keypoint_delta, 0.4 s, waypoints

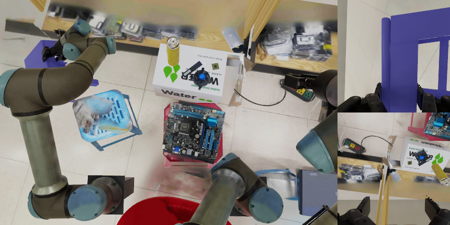R 355 658 234, 0 87 49, -100 0 1, 87. L -672 1159 521, -78 57 -25, 54 82 18, 54. Camera 1524, -4 98 20, 100 4 0

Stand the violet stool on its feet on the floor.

L519608504427373477497428501
